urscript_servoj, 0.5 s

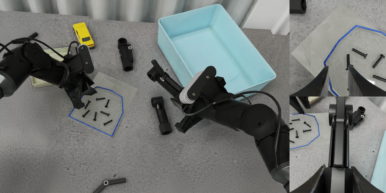R joints 5 72 -55 43 39 -69, 327 -158 159, 60 49 -64, 73 -66 18, 30. L joints -17 109 -87 -38 55 78, 409 72 58, 20 -55 -81, -96 -28 -4, 21. Camera 0 -3 714, 50 -10 -86, -2 -99 11
servoj([0.0954, 1.2645, -0.9627, 0.7486, 0.6856, -1.2039]) # right
rq_move(178) # right
servoj([-0.2916, 1.9069, -1.5224, -0.6665, 0.9655, 1.3570]) # left
rq_move(201) # left

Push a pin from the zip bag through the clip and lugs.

servoj([0.0925, 1.2804, -0.9555, 0.7881, 0.7251, -1.2090]) # right
rq_move(255) # right
servoj([-0.3070, 1.9133, -1.4909, -0.6795, 0.9710, 1.3750]) # left
rq_move(202) # left
